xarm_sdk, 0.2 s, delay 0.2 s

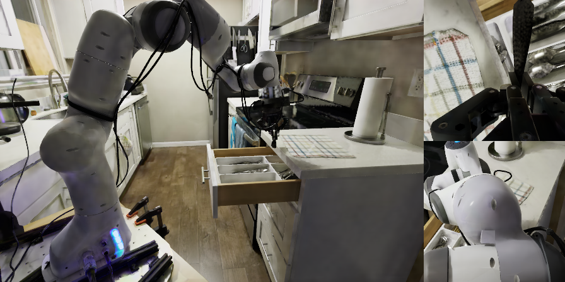R 664 -200 66, 8 -17 -98, -39 90 -19, 9. Camera -139 -565 362, 69 63 -35, 67 -74 -2
arm.set_servo_cartesian([664.4, -200.0, 65.6, -169.2, 0.2, -156.9])
arm.set_gripper_position(91)

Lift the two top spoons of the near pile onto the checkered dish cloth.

arm.set_servo_cartesian([723.5, -266.6, 50.0, -168.2, 0.5, -135.3])
arm.set_gripper_position(0)
